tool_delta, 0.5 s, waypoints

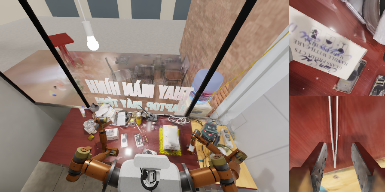R 534 1280 359, 23 96 -13, 53 -1 85, 22. L -390 1103 549, 4 97 26, 80 -18 57, 84. Camera 1312, 1 74 67, 100 -1 0

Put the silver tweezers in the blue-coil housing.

R504500514500500500478 L500500500500500500499
